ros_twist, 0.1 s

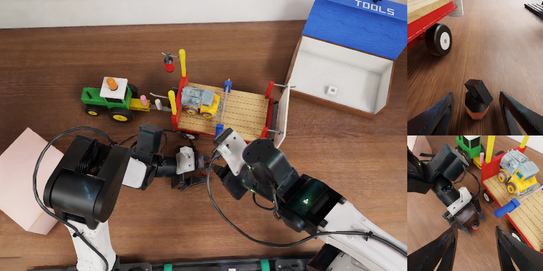R 240 -21 184, 53 55 -65, 72 -69 -1, 47. L 265 9 18, 2 -91 -41, -100 -2 0, 56. Camera 23 28 898, 36 -2 -93, -4 -100 0

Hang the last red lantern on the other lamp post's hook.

right_twist: {linear: {x: 0.000, y: 0.000, z: 0.000}, angular: {x: 0.00, y: 0.00, z: 0.00}}
right_gripper: {position: 0.048}
left_twist: {linear: {x: -0.004, y: -0.003, z: -0.001}, angular: {x: 0.01, y: 0.03, z: 0.01}}
left_gripper: {position: 0.056}
